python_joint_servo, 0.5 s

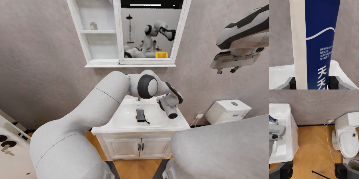R joints 2 -22 -38 -125 -21 115 22, 366 -558 429, 9 -17 -98, -9 -98 16, 60. L joints -36 62 -19 -84 139 116 -97, 574 -330 56, 98 -16 -14, -17 -98 -3, 39. Camera -98 25 612, 83 -3 -55, -3 -100 0
right.servo_j([0.037, -0.392, -0.666, -2.177, -0.359, 2.014, 0.383])
right.gripper.move(0.060)
left.servo_j([-0.625, 1.085, -0.329, -1.471, 2.423, 2.028, -1.700])
left.gripper.move(0.039)

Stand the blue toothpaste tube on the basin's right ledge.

left.servo_j([-0.633, 1.162, -0.325, -1.412, 2.448, 2.029, -1.743])
left.gripper.move(0.033)
